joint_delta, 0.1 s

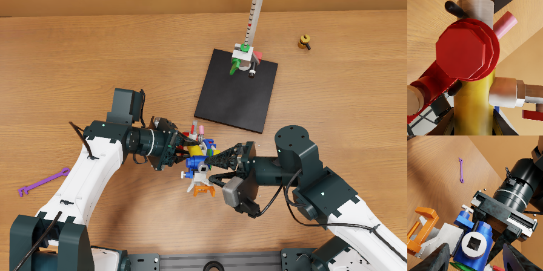R joints 34 61 37 -6 -46 -74, 194 18 234, 13 93 -35, 64 19 74, 45. L joints -11 87 53 -40 55 -65, 262 59 162, 1 -84 -54, 71 -37 59, 28. Camera 34 43 928, 32 -1 -95, -3 -100 0

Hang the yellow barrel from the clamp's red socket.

R510511499508518511499 L500500500500500500472
